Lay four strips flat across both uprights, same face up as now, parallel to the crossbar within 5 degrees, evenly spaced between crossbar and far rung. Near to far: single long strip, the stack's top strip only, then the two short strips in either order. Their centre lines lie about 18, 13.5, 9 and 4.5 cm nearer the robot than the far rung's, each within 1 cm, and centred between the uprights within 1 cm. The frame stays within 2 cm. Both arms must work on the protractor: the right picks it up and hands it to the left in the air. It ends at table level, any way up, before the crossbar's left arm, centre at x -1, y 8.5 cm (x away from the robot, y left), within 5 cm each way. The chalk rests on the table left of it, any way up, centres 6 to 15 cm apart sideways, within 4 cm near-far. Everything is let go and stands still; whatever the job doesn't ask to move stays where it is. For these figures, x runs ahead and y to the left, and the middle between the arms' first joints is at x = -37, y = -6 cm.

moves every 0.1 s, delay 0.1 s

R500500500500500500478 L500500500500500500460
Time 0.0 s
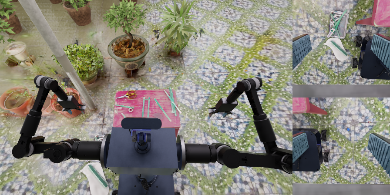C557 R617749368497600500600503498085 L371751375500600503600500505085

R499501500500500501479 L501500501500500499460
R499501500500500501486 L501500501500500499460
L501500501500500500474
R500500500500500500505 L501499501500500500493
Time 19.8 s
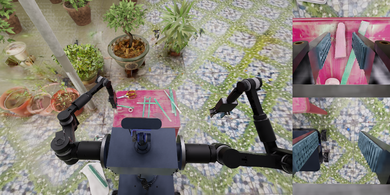C557 R617749368497600500600503498062 L421821428500600501496499600033

L499513498499501499500
L499511499
L500509500
L500506500500500500495
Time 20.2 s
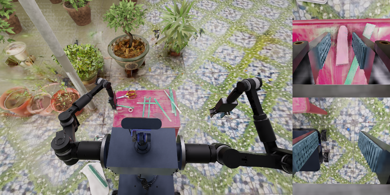C557 R617749368497600500600503498062 L420825428501600500497500600033

L500504500500500501495
L500502500500500500483
L500500500500500500487
L500500500500500500492
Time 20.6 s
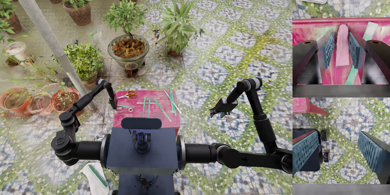C557 R617749368497600500600503498062 L421827428500600500498500600020

hold
hold
hold
L500493500
L500485500500500500507
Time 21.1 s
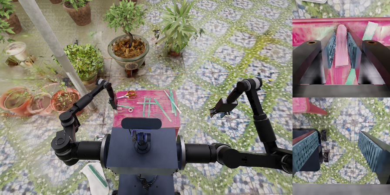C557 R617749368497600500600503498062 L421826427500600500498500600018

L501476487500493500500
L502470473500487500500
L500482483500493500500
L500496496
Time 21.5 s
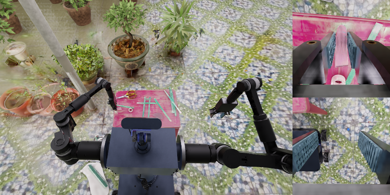C557 R617749368497600500600503498062 L422816420501600499486501599018

hold
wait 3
L500501498500499500500
L501502492500496500500
L501503484500493501500
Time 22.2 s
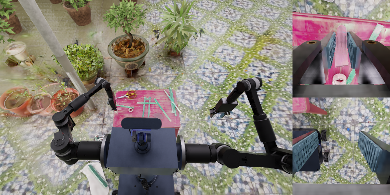C557 R617749368497600500600503498062 L422816420501600500485500599018

L501504476500491501500
L502505470500489500500
L502505466500488500500
L502503464500487500500
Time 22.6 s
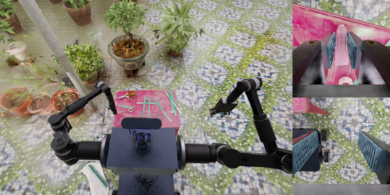C557 R617749368497600500600503498062 L423818409500600500469500595018

L503502463500487500500
L503502465500489500500
L503501470501491500500
L503500476500493500500
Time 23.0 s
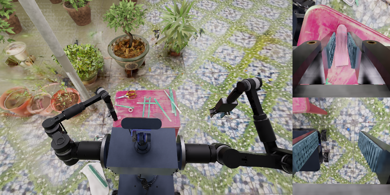C557 R617749368497600500600503498062 L424819394500600501452499588018

L501500486500496500500
L500500495
hold
hold
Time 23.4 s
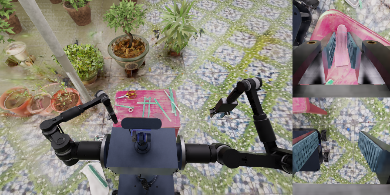C557 R617749368497600500600503498062 L424819389500600501448499585018

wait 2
L500506500
L500512500
L500514500
L500514500
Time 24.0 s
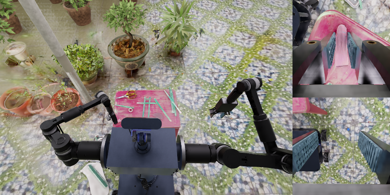C557 R617749368497600500600503498062 L424822389500600501447499585018

L500509500
L500505500
L501505500
L500503500500499500520
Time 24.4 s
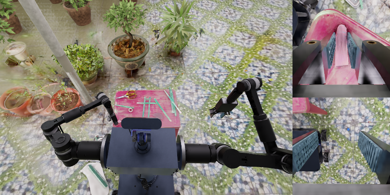C557 R617749368497600500600503498062 L424826389500600501447499585018

L500500500500499500520
L500500500500500500516
L500500500500500500505
hold
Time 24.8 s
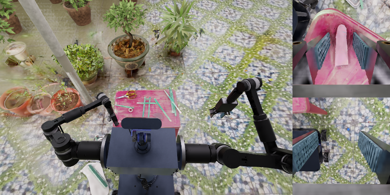C557 R617749368497600500600503498062 L424826389500600501447499584036

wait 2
L500493500
L500485500
L501474515500509500493
L500467531500517500493
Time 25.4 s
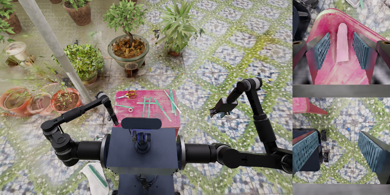C557 R617749368497600500600503498062 L424822390500600501449499586036

L499480521500510500494
L501495505
hold
hold
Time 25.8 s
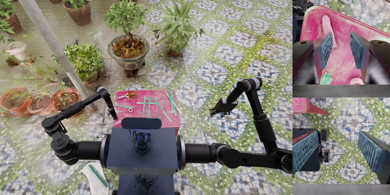C557 R617749368497600500600503498062 L424815397500600501460499591028

hold
L500500502
L499501509500503500500
L499501517500506500500
L500502524500508500500
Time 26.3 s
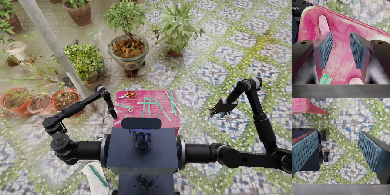C557 R617749368497600500600503498062 L423816399500600501463499593028

L499502530500510500500
L499502534500512500500
L501501535500513500500
L502500535500514500500
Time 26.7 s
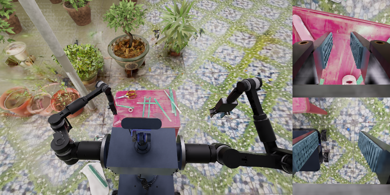C557 R617749368497600500600503498062 L423817412499600500480500598028

L502500535500514500500
L501499534500513500500
L502498529500514500500
L502498526500513500500
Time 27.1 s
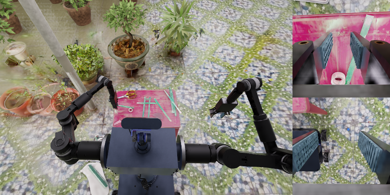C557 R617749368497600500600503498062 L423817427500600500502500600028

L503498522500510500500
L503498517500508500500
L502498511500507500500
L501499506500504500500
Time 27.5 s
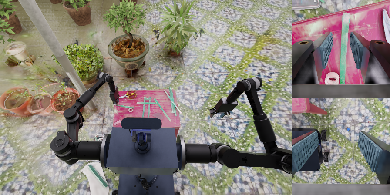C557 R617749368497600500600503498062 L424816436500600500519500598028

L501500503
hold
hold
hold
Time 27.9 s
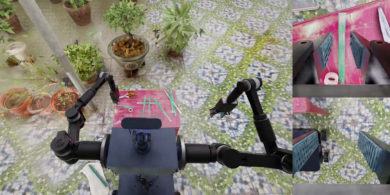C557 R617749368497600500600503498062 L424816437500600500520500598028

hold
L500511500
L500533501
L500539499500501500500
L501520499
L501504500
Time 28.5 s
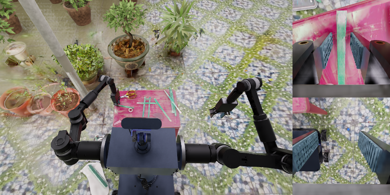C557 R617749368497600500600503498062 L425826437500600500521500598028

hold
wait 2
L500501500
L500502500
L500502501
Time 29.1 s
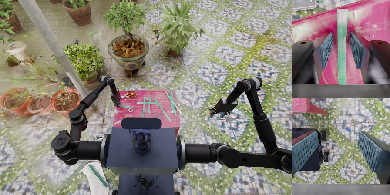C557 R617749368497600500600503498062 L425827437500600500521500598028

L500502501
L500502500
L500502500
L500502500
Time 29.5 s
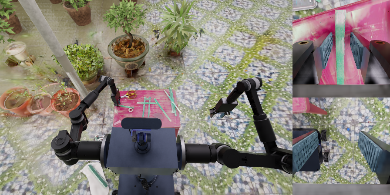C557 R617749368497600500600503498062 L425827438500600500521500598028

L500502500
L500502500
L500500500
L500500500
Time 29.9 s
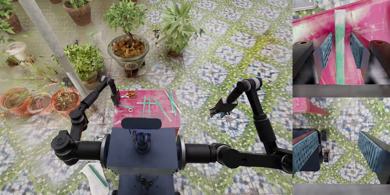C557 R617749368497600500600503498062 L425827438500600500521500598028

L500500500
L500499500
L500498499
L499498499
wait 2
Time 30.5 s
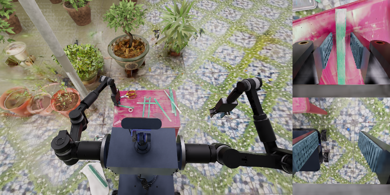C557 R617749368497600500600503498062 L425827437500600500522500598028

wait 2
L500501500500500500496
L500502500
L500501500500500500491
L500500500500500500495
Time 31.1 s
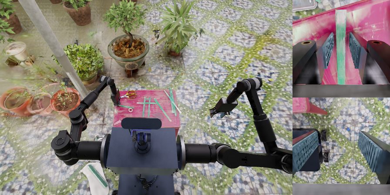C557 R617749368497600500600503498062 L425827437500600500521500598023

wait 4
L500501500
hold
L500501500500500500493
L500501500500500500493
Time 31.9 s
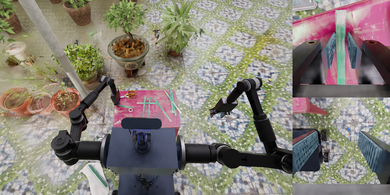C557 R617749368497600500600503498062 L425827437500600500521500598018

L500500500500500500494
hold
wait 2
L500498500499500494500
L499495500497500487500
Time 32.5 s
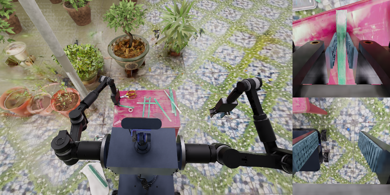C557 R617749368497600500600503498062 L425827437502600500522500598014

L498498501498499491500
L499503501
L501495500
L500486500
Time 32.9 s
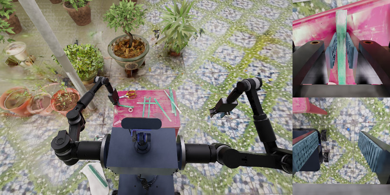C557 R617749368497600500600503498062 L425827437511599498521500598014

L514477498500492500500
L528469498500483501500
L534466498500491500500
L532467498
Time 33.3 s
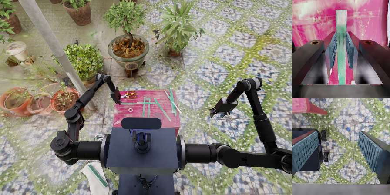C557 R617749368497600500600503498062 L432816437511599499506500600014

L519481499
L505495500
hold
hold
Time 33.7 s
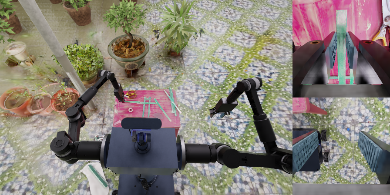C557 R617749368497600500600503498062 L440809436512599500507500600014

hold
L508504501501500501500
L528512502504500503500
L554521500506500504500
L572523497508501504500
L580520492509502503500
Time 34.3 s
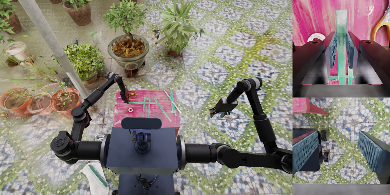C557 R617749368497600500600503498062 L458817437506599508505492600014

L570514489508502501500
L547508491506502500500
L520503495
L504500499
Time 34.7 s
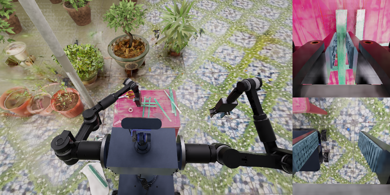C557 R617749368497600500600503498062 L479820433506598516508483598014

hold
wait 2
L499506501
L499512501
L498512501
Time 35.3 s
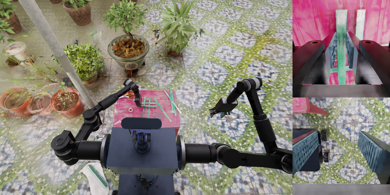C557 R617749368497600500600503498062 L478823433505598517507483598014

L500508500
L500506500
L500503499500500500513
L500501499500500500513
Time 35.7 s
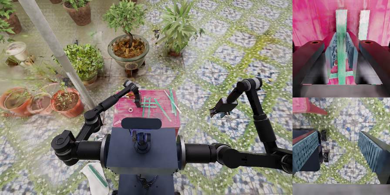C557 R617749368497600500600503498062 L478825433506598517507483598016

L500500500500500500511
hold
hold
hold
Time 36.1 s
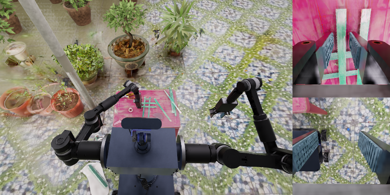C557 R617749368497600500600503498062 L478825433506598517508483598025

hold
L500493500
L500485500
L486475495500492500500
L470467491500483500500
L478479496500490500500
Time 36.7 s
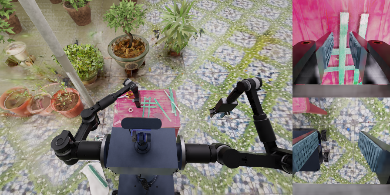C557 R617749368497600500600503498062 L473816430504598517494483598025

L491495502
hold
hold
hold
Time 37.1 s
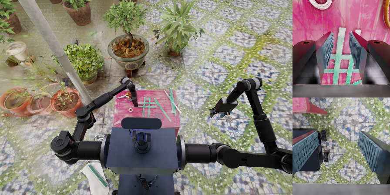C557 R617749368497600500600503498062 L470814431503598517492483598025

L498504499499496500500
L491513498496484498500
L485521496493471497500
L482525494492466497500
L484523492492470497500
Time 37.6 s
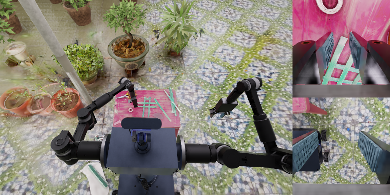C557 R617749368497600500600503498062 L466820431502599512462490592025

L489516494495481498500
L496507498498492500500
hold
hold
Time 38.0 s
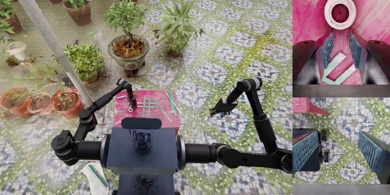C557 R617749368497600500600503498062 L462826429502600506441496580025

hold
hold
L499499499
L499500498
L498500499
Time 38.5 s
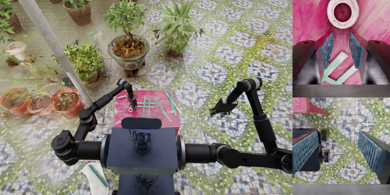C557 R617749368497600500600503498062 L463826428502600506441497581025

L498500499
L498500499
L498500499
L498500499
